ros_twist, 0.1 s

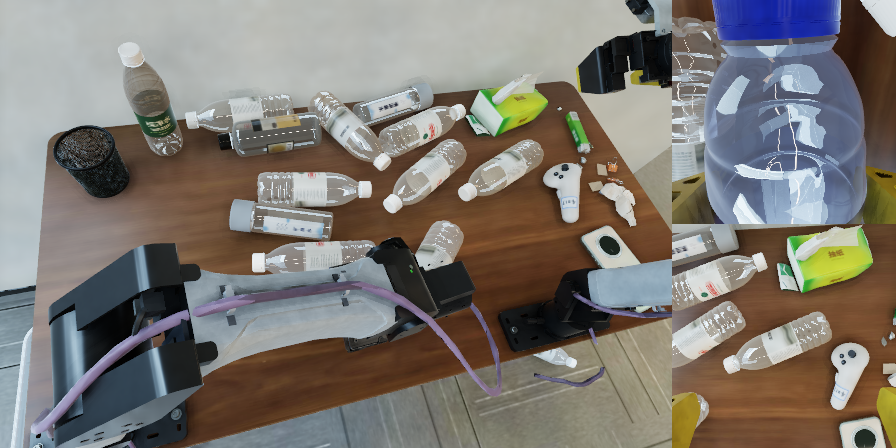R 274 -406 302, 47 1 -88, 0 -100 -1, 94. L 92 1 67, 34 0 -94, -94 -4 -34, 67. Camera -59 136 671, 42 -21 -88, -24 -96 12

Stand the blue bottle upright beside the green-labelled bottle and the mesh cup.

right_twist: {linear: {x: 0.000, y: 0.000, z: 0.000}, angular: {x: 0.00, y: 0.00, z: 0.00}}
right_gripper: {position: 0.094}
left_twist: {linear: {x: 0.002, y: -0.002, z: 0.053}, angular: {x: -0.03, y: 0.00, z: 0.00}}
left_gripper: {position: 0.027}
